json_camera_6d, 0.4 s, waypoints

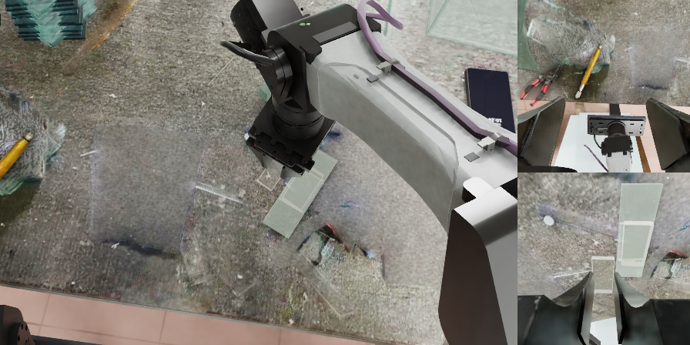R 25 -12 691, 2 22 97, 84 53 -14, 21. L -269 -140 468, -3 -6 100, 99 13 4, 87. Camera 699, 8 -37 -93
{"right": {"position": [0.025, -0.012, 0.691], "rotation": [0.543, -0.821, 0.178, 0.839, 0.525, -0.138], "gripper": 0.021}, "left": {"position": [-0.269, -0.140, 0.468], "rotation": [0.136, -0.989, -0.058, 0.990, 0.134, 0.035], "gripper": 0.087}}

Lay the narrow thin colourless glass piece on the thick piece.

{"right": {"position": [0.067, 0.002, 0.686], "rotation": [0.545, -0.818, 0.185, 0.839, 0.526, -0.140], "gripper": 0.010}, "left": {"position": [-0.269, -0.140, 0.468], "rotation": [0.136, -0.989, -0.058, 0.990, 0.134, 0.034], "gripper": 0.087}}
